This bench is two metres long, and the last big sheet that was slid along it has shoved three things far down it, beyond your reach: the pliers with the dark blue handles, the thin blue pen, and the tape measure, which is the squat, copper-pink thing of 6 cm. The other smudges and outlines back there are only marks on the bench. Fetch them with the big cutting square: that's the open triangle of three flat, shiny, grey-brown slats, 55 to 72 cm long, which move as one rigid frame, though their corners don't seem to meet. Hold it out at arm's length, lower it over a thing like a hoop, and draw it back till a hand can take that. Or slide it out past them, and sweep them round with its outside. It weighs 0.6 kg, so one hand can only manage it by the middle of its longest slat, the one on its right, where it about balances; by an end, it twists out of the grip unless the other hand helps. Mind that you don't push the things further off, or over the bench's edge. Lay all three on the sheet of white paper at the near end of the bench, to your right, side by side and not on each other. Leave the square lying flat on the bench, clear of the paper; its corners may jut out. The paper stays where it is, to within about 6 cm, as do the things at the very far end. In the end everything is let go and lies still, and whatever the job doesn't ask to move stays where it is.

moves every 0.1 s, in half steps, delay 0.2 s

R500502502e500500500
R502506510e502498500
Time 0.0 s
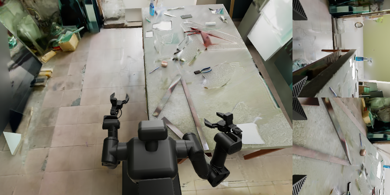C559 R613770371464557574590502543108e602785273 L439804443509524597600502491108e437803297

R503512520e504498501
R501520529499500496500e508496500
R500528535e508494500
R498534542498500499500e511492502
R497540548498500499500e515492503
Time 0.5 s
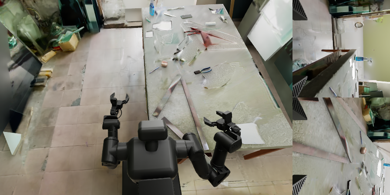C559 R614774377466558574591499542108e603784274 L439804443509524597600502491108e437803297

R492544551497500497500e515490503
R490550552498502499500e515490501
R486554553498502499500e515490501
R485560549496504499500e515490501
R480564546496506499500e515490503
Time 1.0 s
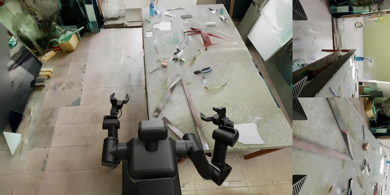C559 R614785390470559575592498539108e606782274 L439804443509524597600502491108e437803297

R479570542494508501500e515490501
R477574534492508502500e515490501
R480574527492508500500e515490501
R478574522492510500500e512490499
R480574513492510502500e512490499
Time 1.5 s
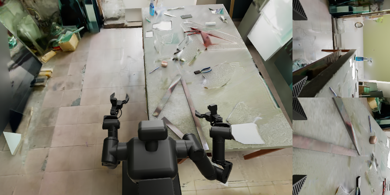C559 R610801401477562575595499530108e609780274 L439804443509524597600502491108e437803297

R481572505490510502500e510490500
R485570499490510500500e511492502
R487562497489510498500e509492502
R489556490490510500500e508494500
R491544490492506500500e506494499
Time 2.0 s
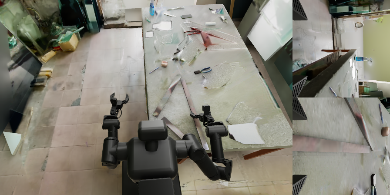C559 R607818403485567572598500519108e612778274 L439804443509524597600502491108e437803297

R494534491494504499500e504496499
R495520495e502498500
R497510497e502498500
R500504498
hold
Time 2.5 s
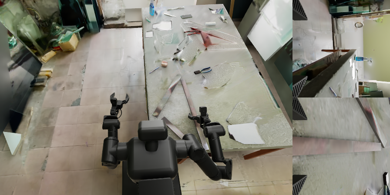C559 R606825402488570570599501516108e612777274 L439804443509524597600502491108e437803297

hold
hold
R499506488500500498460
R500510475498502499460
R499516480498502500460
R502516491500500500469
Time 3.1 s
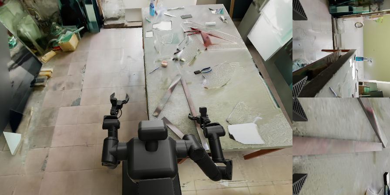C559 R606826399489571570599500516090e612776273 L439804443509524597600502491108e437803297

R500512498500500500460
R499512494498500500460
R502514491496502501460
R505518488494502499460
R505518486494502499462
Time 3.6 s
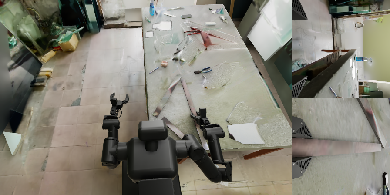C559 R606825400488569571599500516040e612776271 L439804443509524597600502491108e437803297

R505518486496502499461
R505518488496502499461
R505518486
R505518486
R505518488
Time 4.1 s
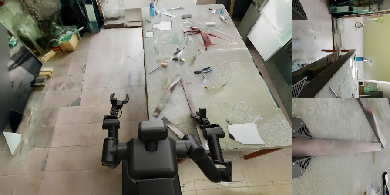C559 R606826400489569572599500516040e611776271 L439804443509524597600502491108e437803297

R505518488
R505518486
R505518486
R505518488
R505518488
R502500491
R499484496498500500490
R500456502
R498432511
R509420531506504499490
R519426545508508498490
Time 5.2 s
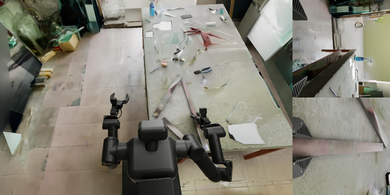C559 R605821398488572569599501515040e612777275 L439804443509524597600502491108e437803297

R537448571508516500490
R550466591506520501490
R562478607504524501490e509514609
R558480616506526501490e508504613
R565482618506528501490
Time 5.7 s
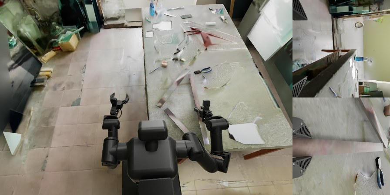C559 R616814414500571570600500500040e612782293 L439804443509524597600502491108e437803297

R561482619505528503490
R562480621504528501490
R563476621506526501490e494472612
R562476621506526501490e491462611
R567478618506528501490
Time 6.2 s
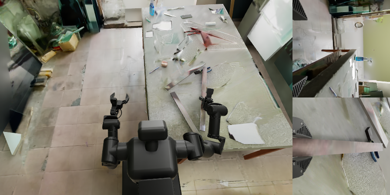C559 R634814441519571568597500474040e610780321 L439804443509524597600502491108e437803297

R559478611504526501490
R552476605504524501490
R536476582506518501490
R521476561507512503490
R508480533505504503490
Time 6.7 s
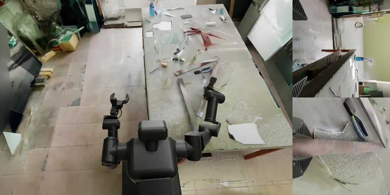C559 R650814464534570562588498453040e606770344 L439804443509524597600502491108e437803297

R500480518
R499480513
R502482510
R502482510
R502482510
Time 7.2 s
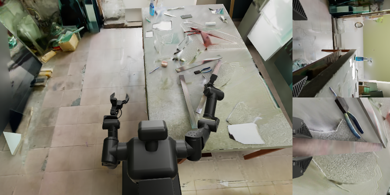C559 R650814467535571562587500451040e605766349 L439804443509524597600502491108e437803297

R502486508
R501490504
R500494502
hold
hold
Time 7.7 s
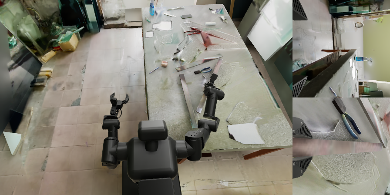C559 R650812468535569563587500452040e605766349 L439804443509524597600502491108e437803297

hold
R500522500
R500542500
R499562496496500501490
R493568496494500501490
R495548489
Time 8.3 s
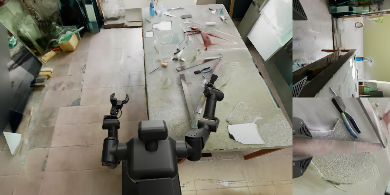C559 R651817468534569563587501451040e604767348 L439804443509524597600502491108e437803297

R492528485
R493514461498496500490
R494508438498494500490
R499506408498492500490
R500506387500492498490
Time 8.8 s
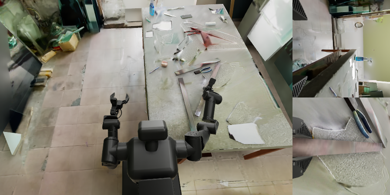C559 R649824462532571563588501453040e605772340 L439804443509524597600502491108e437803297

R498508377500492498490
R499512373497494497490
R499510373495494497490
R497512373496492499490
R495512374498492500490
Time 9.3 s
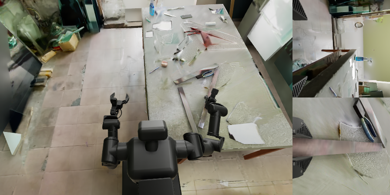C559 R647823434528570566592501460040e611782313 L439804443509524597600502491108e437803297

R496510371498492499490
R496510371496492499490
R496510371496492499490
R497510373498494499490
R497510373498494499490
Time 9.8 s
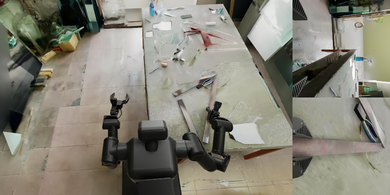C559 R645823404522570568595501468040e610781284 L439804443509524597600502491108e437803297

R499510391496494499490
R499510410
R507496451498498499490
R512486481
R521456509500500500490
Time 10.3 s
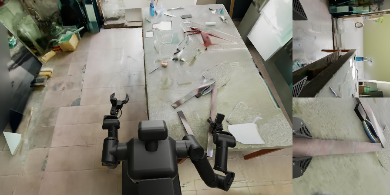C559 R644823383519570569596501473040e607775264 L439804443509524597600502491108e437803297

R526434525
R525420543
R516422550
R484444563
R460466575502498500490
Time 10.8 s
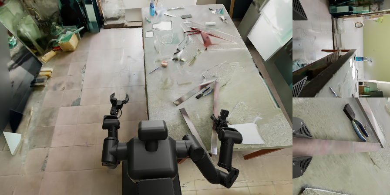C559 R647809390518571568596501473040e613775272 L439804443509524597600502491108e437803297

R427490589e518510578
R412498597500496502490e519504580
R408504598500494500490
R406506596500494500490
R404502599
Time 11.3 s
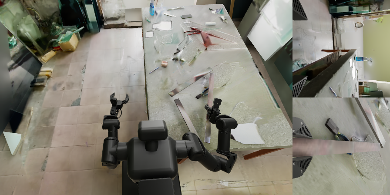C559 R631804411519570569597500474040e617778293 L439804443509524597600502491108e437803297

R405502601500494502490e493500600
R405500601500494502490e487496602
R406500598
R404502599498494500490
R403500601500494502490
